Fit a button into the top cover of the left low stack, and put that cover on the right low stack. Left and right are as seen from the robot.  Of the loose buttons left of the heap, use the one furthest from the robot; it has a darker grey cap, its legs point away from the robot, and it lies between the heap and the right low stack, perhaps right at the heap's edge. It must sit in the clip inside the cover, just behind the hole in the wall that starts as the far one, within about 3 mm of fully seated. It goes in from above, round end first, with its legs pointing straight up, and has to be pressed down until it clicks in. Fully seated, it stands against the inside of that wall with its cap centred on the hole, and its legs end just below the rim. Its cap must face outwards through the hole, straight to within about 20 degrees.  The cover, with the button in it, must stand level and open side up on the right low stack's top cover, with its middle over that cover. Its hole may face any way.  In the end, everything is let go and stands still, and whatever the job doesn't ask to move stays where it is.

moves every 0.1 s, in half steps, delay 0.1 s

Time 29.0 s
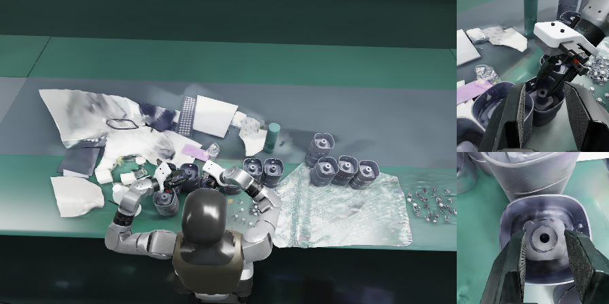C558 R486764378442577526544502590030e543731341 L468731370579534551555497417030e416733310

R498522502
R498520502
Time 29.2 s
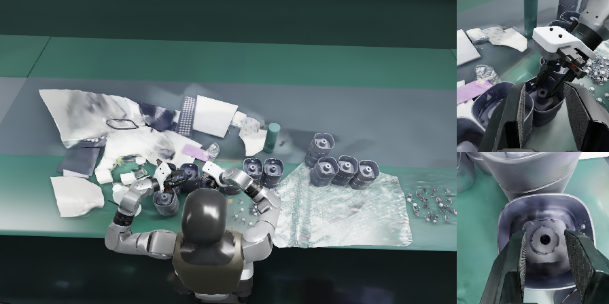C558 R485766378442577526544502590030e543732340 L468731370579534551555497417030e416733310

R500518502
R500518500
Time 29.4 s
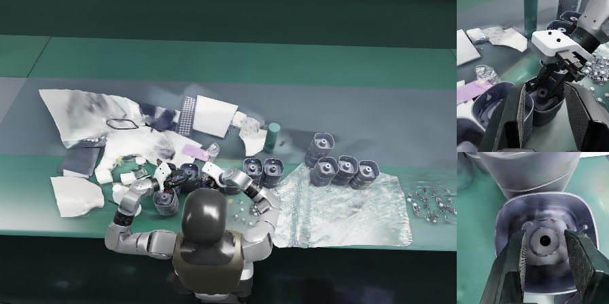C558 R485767379442577527544502590030e543732340 L468731370579534551555497417030e416733310

R500518500
R500516500
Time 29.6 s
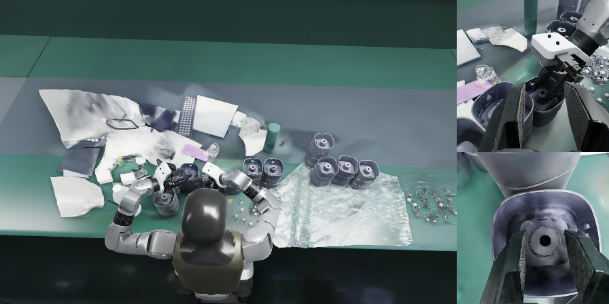C558 R485768379443577527544501590030e543732340 L468731370579534551555498417030e416733310

R500512500
R500508498
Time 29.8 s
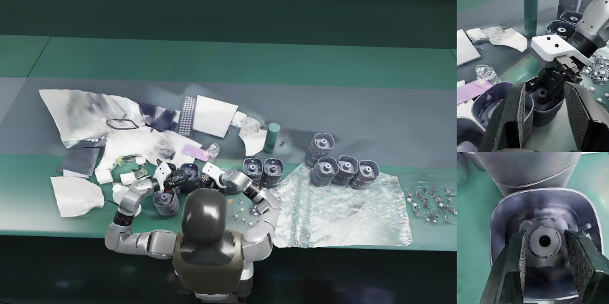C558 R485769379443577527544501590030e543733340 L468731370579534551555498417030e416733310

R500506498500500500482
R500506498500500500482
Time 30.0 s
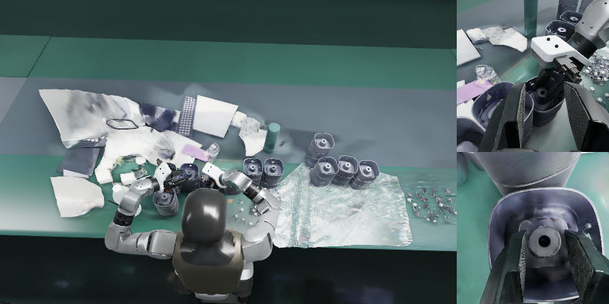C558 R485769379443577527544501590024e543733340 L468731370579534551555498417030e416733310

R498504498500500500489
R500504498500502500489
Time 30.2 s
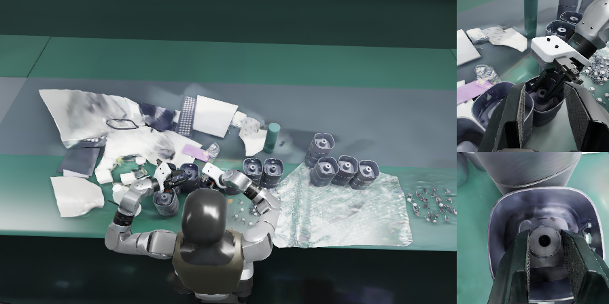C558 R485769379442577527544501590024e543733340 L468731370579534551555498417030e416733310

R502506498498502500489
R502504498
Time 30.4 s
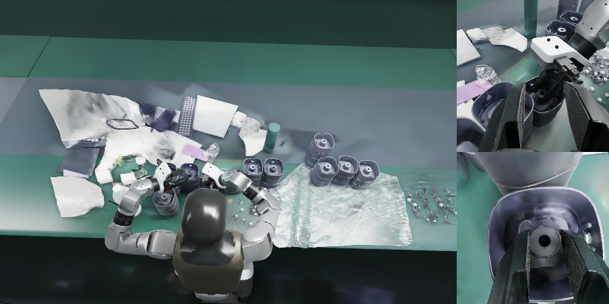C558 R485769379442577528544501590024e543733339 L468731370579534551555498417030e416733310

R502504498
R502504498
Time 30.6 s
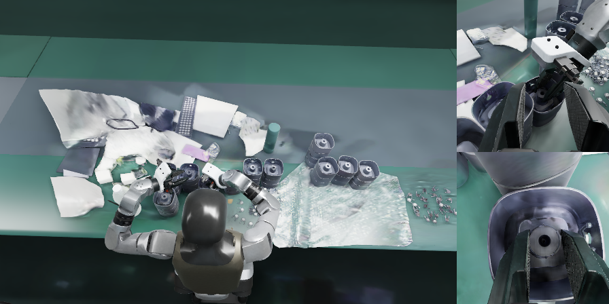C558 R485769379442577528544501590024e543733339 L468731370579534551555498417030e416733310

R502504498
R502504498
R502504498
R502504498
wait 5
R500480500
R500458500
R500426500
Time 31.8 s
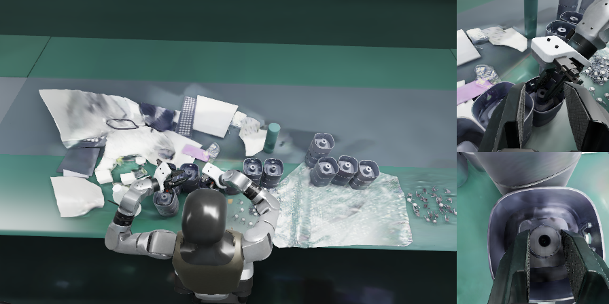C558 R486769378445579526545503589024e542732340 L468731370579534551555498417030e416733310

R490396505506498504490
R515408509506484506490
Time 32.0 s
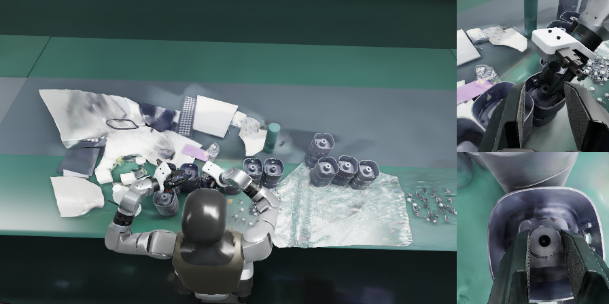C558 R486761379445579526545502589024e542729342 L468731370579534551555498417030e416733310

R541436512504470504490
R561466515504460504490
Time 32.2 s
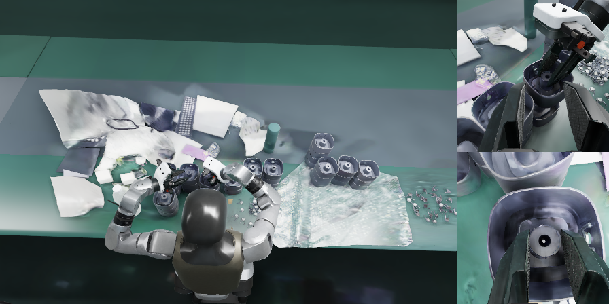C558 R491756379443579522540503592024e546724342 L468731370579534551555498417030e416733310

R557480515506456506490
R537486512508468504490
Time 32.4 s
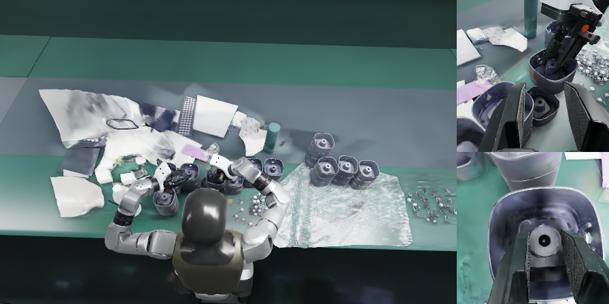C558 R497756380440579514529505595024e551720341 L468731370579534551555498417030e416733310

R533484512508470504490
R533482514508472504490
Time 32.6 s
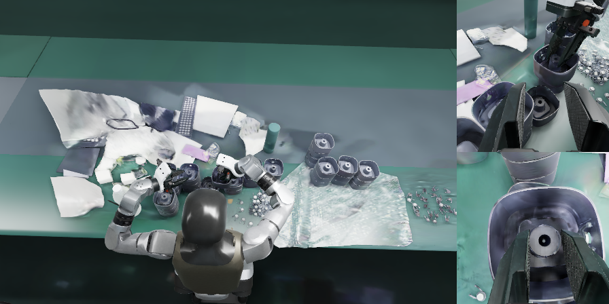C558 R499756380439578510523505597024e553719340 L468731370579534551555498417030e416733310

R543480520510474503490
R529480516510480503490
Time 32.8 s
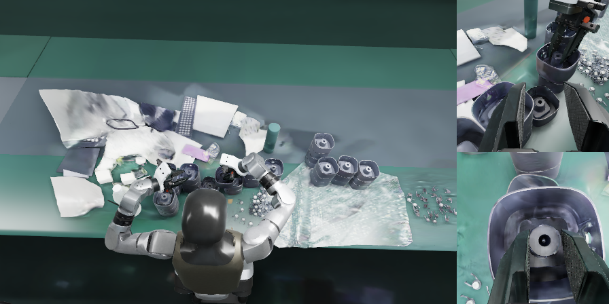C558 R503756380438578506516506599024e554718340 L468731370579534551555498417030e416733310

R523484515510484501490
R519488513508488502490
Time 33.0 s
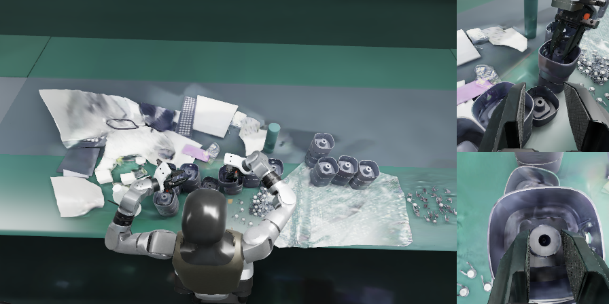C558 R506756381437577502510505599024e554718339 L468731370579534551555498417030e416733310

R517490513508490502490
R515488511508492502490
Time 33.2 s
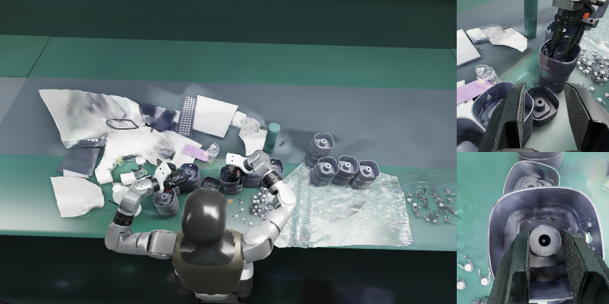C558 R508757382437577501508505600024e554718339 L468731370579534551555498417030e416733310

R513490509508492502490
R511490509508492502490
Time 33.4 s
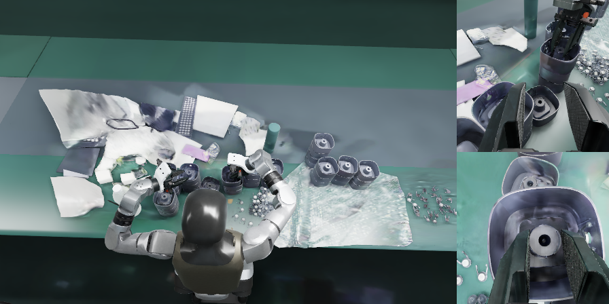C558 R509757382437577500506505600024e554718339 L468731370579534551555498417030e416733310

R509488510508494502490
R505490510506496502490
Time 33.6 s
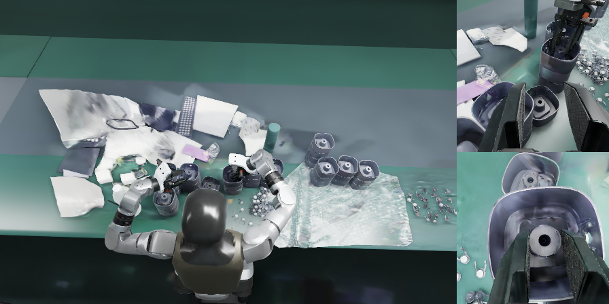C558 R510758382437577500505504600024e554718339 L468731370579534551555498417030e416733310

R502494508506496502490
R502494508506498502490
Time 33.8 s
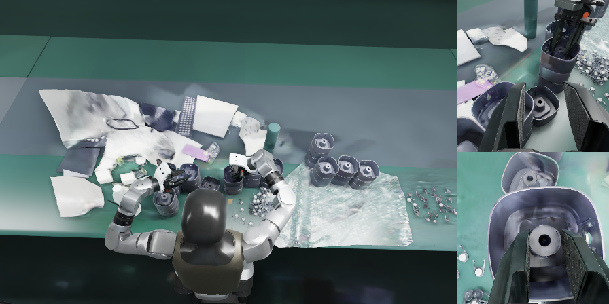C558 R510758382436577500504504600024e554718339 L468731370579534551555498417030e416733310

R502492506
R502492506
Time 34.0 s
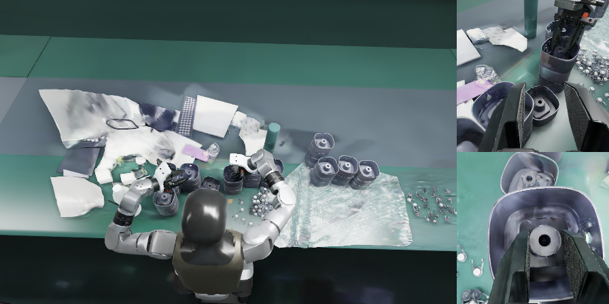C558 R511758383436577500504503600024e554719339 L468731370579534551555498417030e416733310

R502492506
R502492506
R502492506
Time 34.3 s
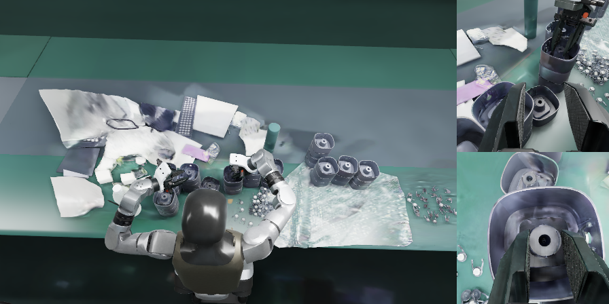C558 R511758383436577500503503600024e554719339 L468731370579534551555498417030e416733310

R500492506
R500492504
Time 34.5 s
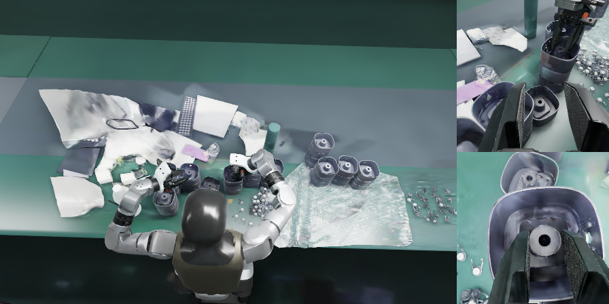C558 R511758383436577500503503600024e554719339 L468731370579534551555498417030e416733310

R500492504
R498494504
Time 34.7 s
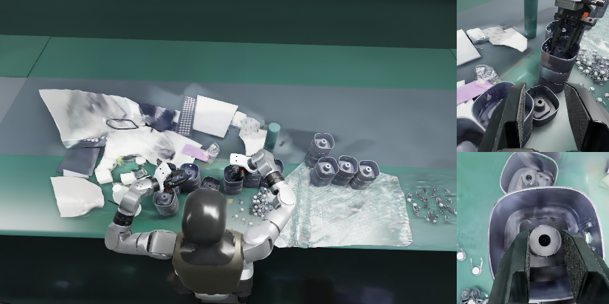C558 R511758383436577500504503600024e554719339 L468731370579534551555498417030e416733310

R496494502
R496494502
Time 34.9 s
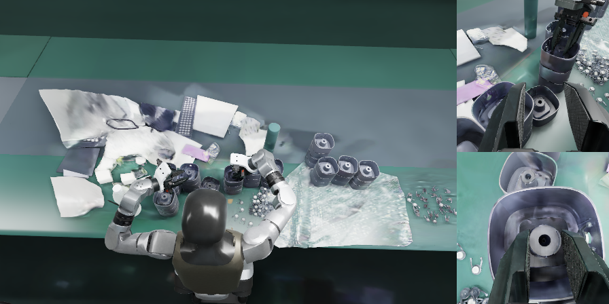C558 R511758383436577501504502600024e554718339 L468731370579534551555498417030e416733310

R496494500
R496496500
hold
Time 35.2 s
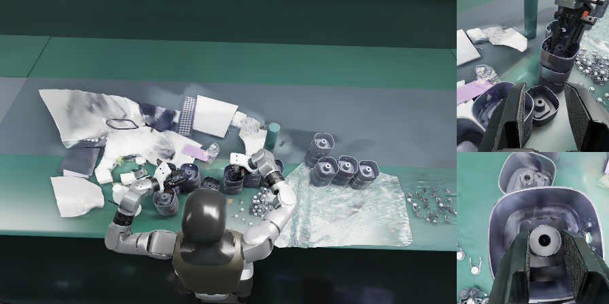C558 R511757383436577501504502600024e554718339 L468731370579534551555498417030e416733310

hold
hold
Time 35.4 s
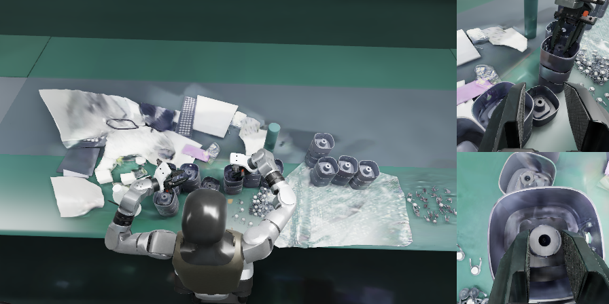C558 R511757383436577501503501600024e554718339 L468731370579534551555498417030e416733310

R500502500
R502506500
R502508500
R502512500
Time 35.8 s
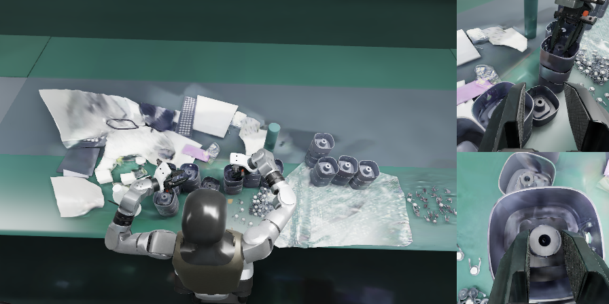C558 R511757383436577501503501600024e554718339 L468731370579534551555498417030e416733310

R502512498
R502510498
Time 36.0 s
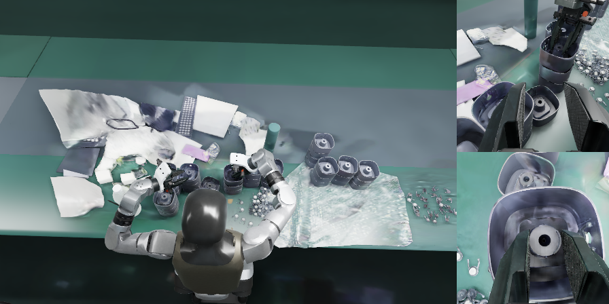C558 R511757383436577501503501600024e554718339 L468731370579534551555498417030e416733310

R502508498498500500514
R502508498498500498509
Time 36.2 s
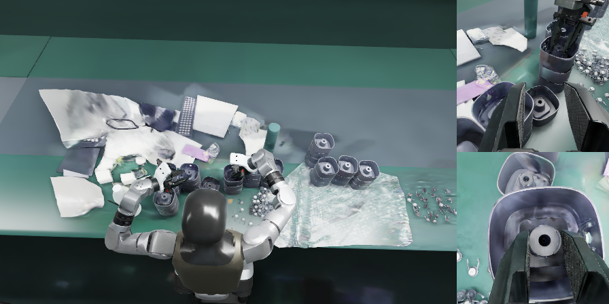C558 R511758384436577502503501600027e554719339 L468731370579534551555498417030e416733310

R502508498498500498505
R504508496
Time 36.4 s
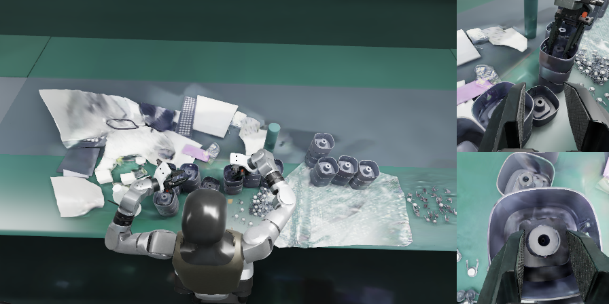C558 R511758384436577502503500600033e554719339 L468731370579534551555498417030e416733310

R504506496
R502504498
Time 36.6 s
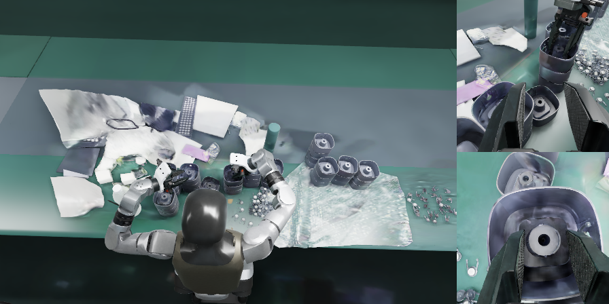C558 R511758383436577501503501600033e554719339 L468731370579534551555498417030e416733310

R502492498
R502482500
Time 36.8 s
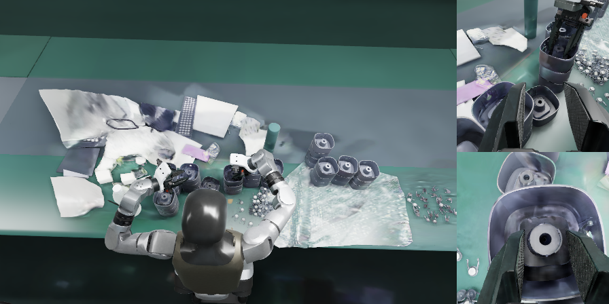C558 R511758383436577501503501600033e554719339 L468731370579534551555498417030e416733310

R504456500500500502500
R508436500500500506500
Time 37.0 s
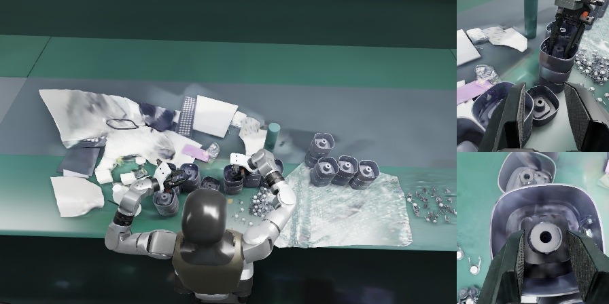C558 R512756383437578501503501600033e554717339 L468731370579534551555498417030e416733310

R538426498501500520500
R564424496500498534500
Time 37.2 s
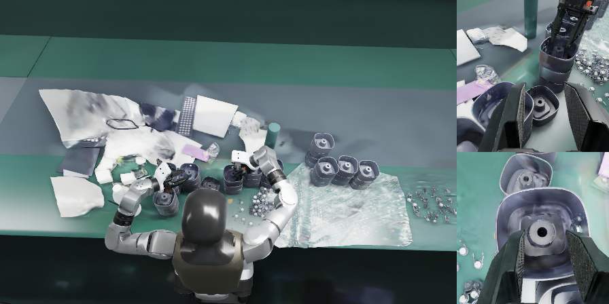C558 R514750383435576501504502600033e556715338 L468731370579534551555498417030e416733310

R560440499502498532500
R542458500503500524500
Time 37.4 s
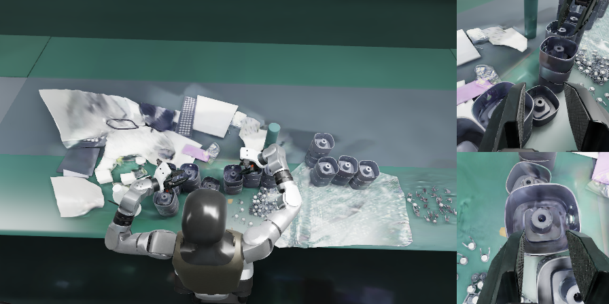C558 R521745383428569501504502600033e558714337 L468731370579534551555498417030e416733310

R518476497503500514500
R506486498500500508500
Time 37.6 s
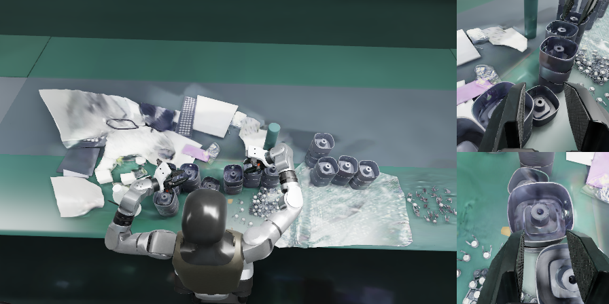C558 R523743383426567502504502600033e558714337 L468731370579534551555498417030e416733310

R500492498
R498494500
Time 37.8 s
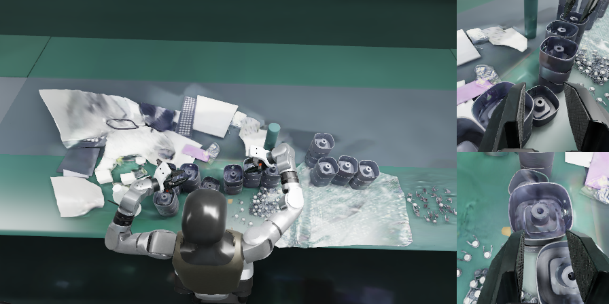C558 R524743383425566502504502600033e559714336 L468731370579534551555498417030e416733310

R496494500
R496494500
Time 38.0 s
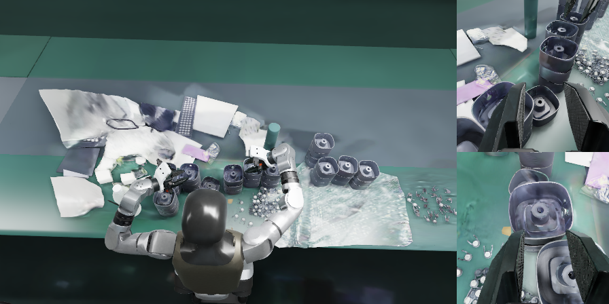C558 R524743383425566502504502600033e559714336 L468731370579534551555498417030e416733310

R496494500
R498496500
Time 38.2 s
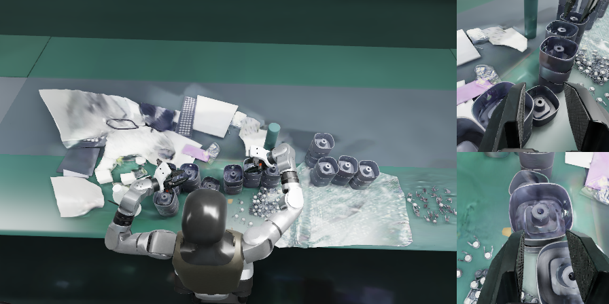C558 R523742383424565502504502600033e559714336 L468731370579534551555498417030e416733310

hold
hold
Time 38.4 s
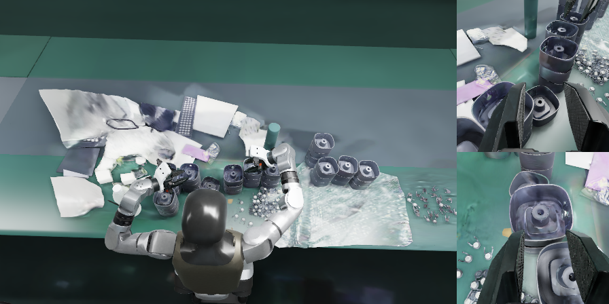C558 R523742383424565502504502600033e559714336 L468731370579534551555498417030e416733310

hold
hold
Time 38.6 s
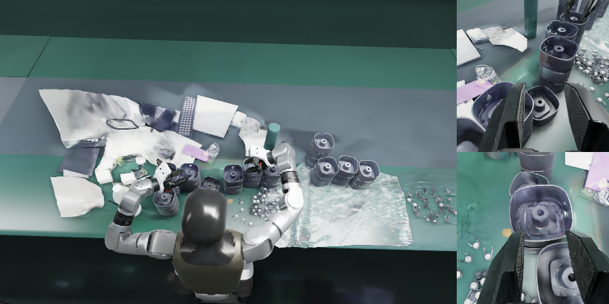C558 R523742383424565502504502600033e559714336 L468731370579534551555498417030e416733310

hold
hold
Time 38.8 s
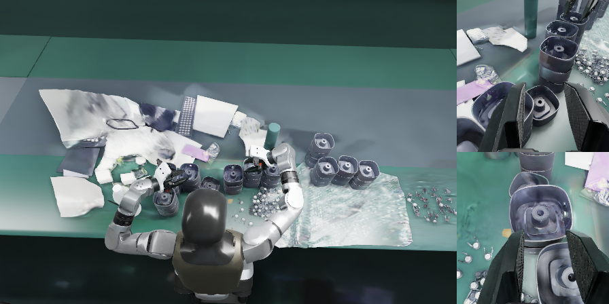C558 R523742383424565502504502600033e559714336 L468731370579534551555498417030e416733310

hold
hold
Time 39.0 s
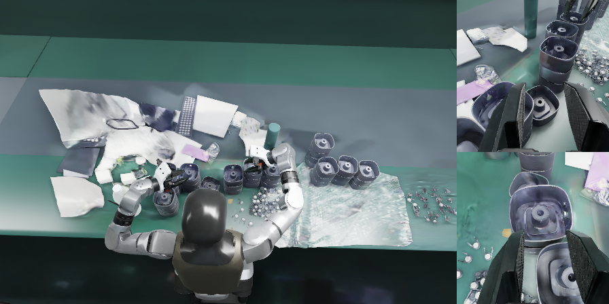C558 R523742383424565502504502600033e559714336 L468731370579534551555498417030e416733310

hold
hold
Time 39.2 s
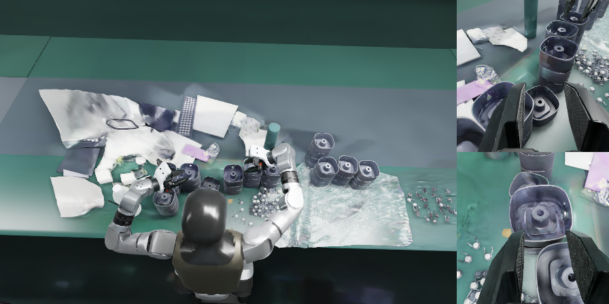C558 R523742383424565502504502600033e559714336 L468731370579534551555498417030e416733310

hold
hold
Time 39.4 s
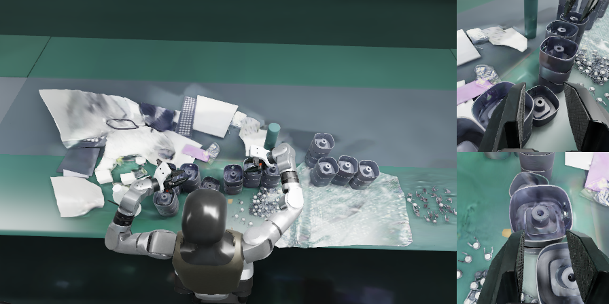C558 R523742383424565502504502600033e559714336 L468731370579534551555498417030e416733310

done
